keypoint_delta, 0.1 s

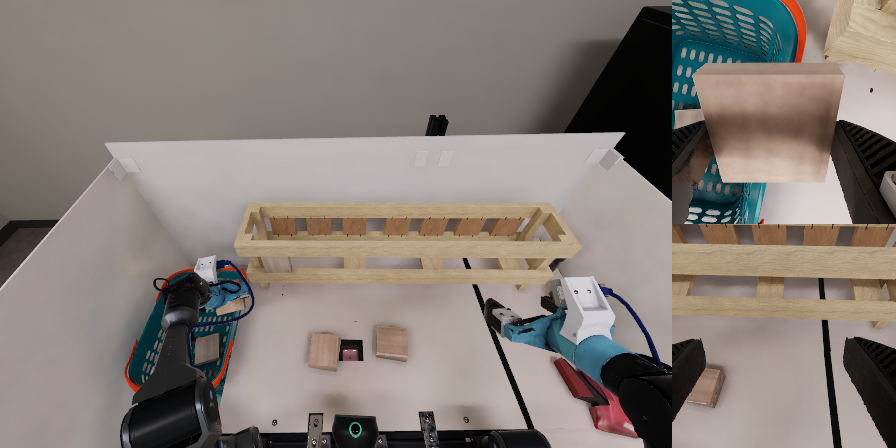R 346 515 254, -5 61 79, 100 1 5, 95. L -316 736 390, -2 91 42, 97 -8 21, 77. Camera 1009, -1 74 67, 100 2 0

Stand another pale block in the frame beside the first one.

R500500500 L541496493469481523548480546
